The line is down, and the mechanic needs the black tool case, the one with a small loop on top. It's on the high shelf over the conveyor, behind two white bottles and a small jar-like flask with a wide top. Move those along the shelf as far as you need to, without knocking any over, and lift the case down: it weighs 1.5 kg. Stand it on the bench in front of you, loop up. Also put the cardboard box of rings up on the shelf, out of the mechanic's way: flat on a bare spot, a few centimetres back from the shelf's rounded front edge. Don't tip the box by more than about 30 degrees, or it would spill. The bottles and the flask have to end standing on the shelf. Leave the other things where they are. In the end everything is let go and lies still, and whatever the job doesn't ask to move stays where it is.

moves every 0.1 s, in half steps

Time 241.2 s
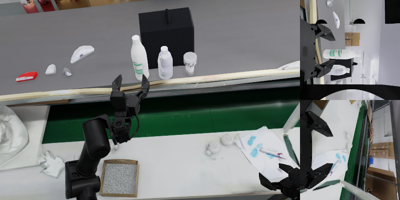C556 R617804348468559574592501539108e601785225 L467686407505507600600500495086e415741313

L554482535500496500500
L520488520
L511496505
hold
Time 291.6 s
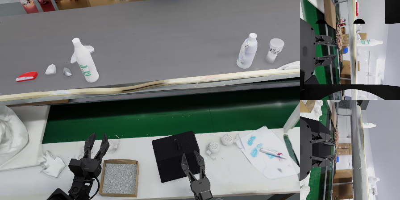C556 R523773357475486596597501525047e615780259 L426736363511516598599501489040e402784250

L472626457488496499500
L472624457488498501500e553516346
L474628456486498501500e547490345
L472632457486498499500
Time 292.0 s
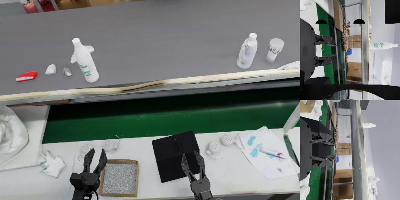C556 R523773357475486596597501525047e615780259 L419759355508522597600501491040e413787223

L476632456486498497500
L474636456484498498500
L474632458486498499500
L470632459486498499500
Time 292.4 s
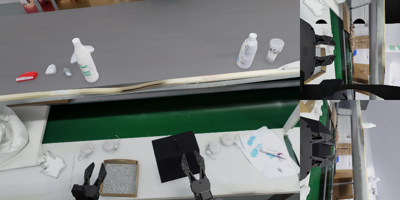C556 R523773357475486596597501525047e615780259 L413784347507530595600501493040e421782204

L474624458488498497500e515466448
L472616461488498497500e506470461
L481594468490498499500
L486566479494498499500
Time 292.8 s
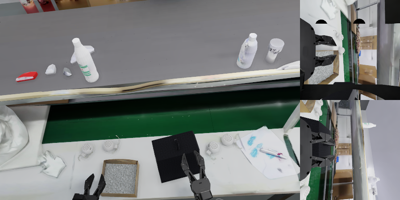C556 R523773357475486596597501525047e615780259 L408804341505536593600501494040e423777198

L495532490e493490493
L498512496e489490495
hold
hold
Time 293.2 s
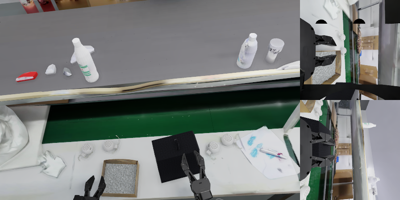C556 R523773357475486596597501525047e615780259 L408807340505537593600500494040e423776197

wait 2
L503518508
L504536518
L504550524500498500500
L504554526e488516525
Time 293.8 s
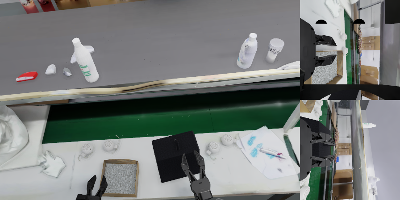C556 R523773357475486596597501525047e615780259 L408813342505537593600500495040e423778199

L506550518e486510519
L505546512
L503526506500500500460
L500508504500500500460
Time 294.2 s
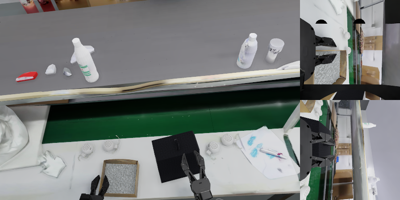C556 R523773357475486596597501525047e615780259 L409822345504537593600500495021e421780202

L498496502500500500470
L498498502500500500490
hold
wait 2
L500480500
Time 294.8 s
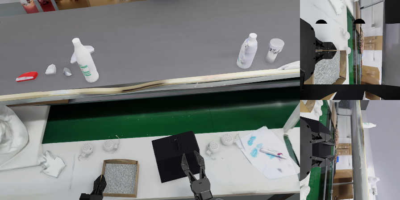C556 R523773357475486596597501525047e615780259 L409822345504537593600500495003e421780203

L500460500
L500434502
L502420502
L502428502
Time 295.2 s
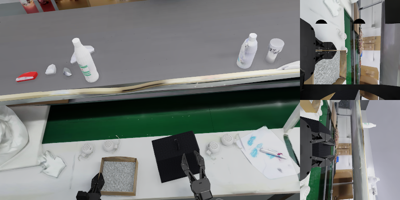C556 R523773357475486596597501525047e615780259 L409810345504538592600499496003e419778201

L502446502e483484494
L500472500e487488495
L500486500
hold
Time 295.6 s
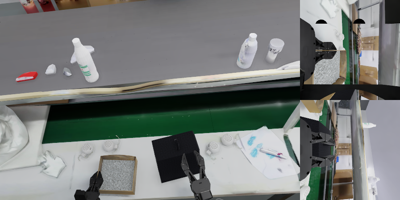C556 R523773357475486596597501525047e615780259 L408806345504538592600500496003e417776200

L502496500
L504496500
L504496500
L502496502
hold
